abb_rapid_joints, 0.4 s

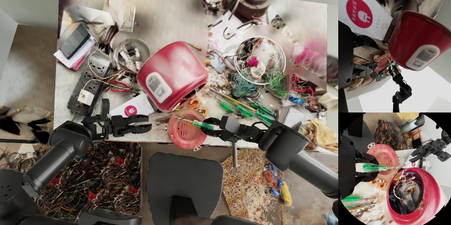R joints -33 -47 60 -124 -31 50 22, 338 3 103, 13 65 -75, 98 -20 0, 23. L joints 7 74 -33 -94 74 4 -51, 316 257 106, 27 -90 -35, -62 -44 64, 47. Camera 228 148 975, 17 2 -99, 14 -99 0
T_ROB_R: MoveAbsJ [-32.8,-46.7,60.2,-124.3,-30.5,49.7,21.9], vmax, fine, tool0;
T_ROB_R: g_MoveTo 23.5;
T_ROB_L: MoveAbsJ [7.0,74.2,-33.3,-93.7,74.3,4.3,-51.3], vmax, fine, tool0;
T_ROB_L: g_MoveTo 47.0;

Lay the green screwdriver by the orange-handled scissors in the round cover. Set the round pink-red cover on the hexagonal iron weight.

T_ROB_R: MoveAbsJ [-40.0,-42.3,66.3,-116.2,-22.2,43.4,36.5], vmax, fine, tool0;
T_ROB_R: g_MoveTo 0.0;
T_ROB_L: MoveAbsJ [-5.7,69.7,-33.1,-86.1,55.6,8.8,-61.1], vmax, fine, tool0;
T_ROB_L: g_MoveTo 50.5;
